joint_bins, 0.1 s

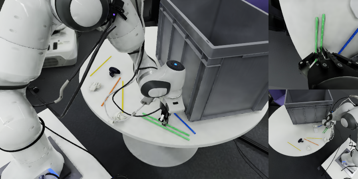R joints -3 33 -14 -126 21 157 44, 512 -176 16, 0 0 -100, 98 21 0, 13. Camera 1 -480 773, 52 52 -68, 70 -71 -1

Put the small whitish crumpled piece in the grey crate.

128 127 128 128 128 127 127 40
